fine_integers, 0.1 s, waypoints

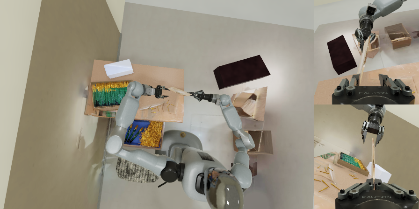R 523 109 117, 5 100 1, 89 -5 44, 3. L 487 265 196, 13 -75 -65, -98 -1 -19, 42. Camera 291 323 1321, 9 1 -100, 15 -99 0
52340,10881,11712,-9956,-15141,-15834,347,48661,26539,19601,17086,-18327,9678,4172

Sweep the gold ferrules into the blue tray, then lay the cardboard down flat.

50203,11737,12451,-10274,-12879,-13676,0,48651,26562,19586,17157,-18315,9642,4043
